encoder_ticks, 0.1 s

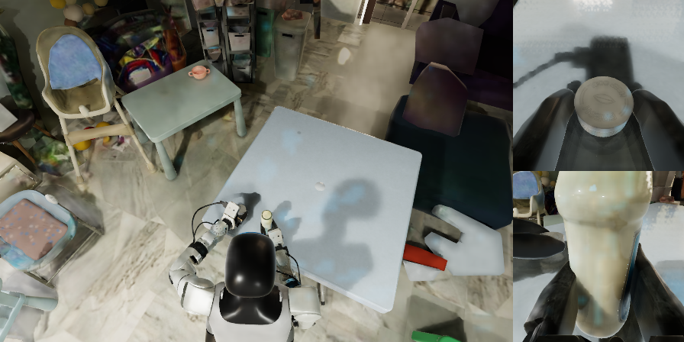R joints -12 -5 17 8 3 -13 1, 324 -37 40, 93 36 -2, 36 -93 0, 35. L joints -44 37 -43 17 -46 10 3, 388 67 18, 78 -46 -43, -51 -86 -1, 41. Camera -125 -22 1077, 56 3 -83, 4 -100 -1
1916,1986,2242,2144,2087,1895,2055,35,1549,2464,1564,2242,1520,2162,2087,41

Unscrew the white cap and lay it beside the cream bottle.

1911,1987,2241,2152,2090,1890,2060,75,1557,2457,1555,2245,1530,2150,2083,78
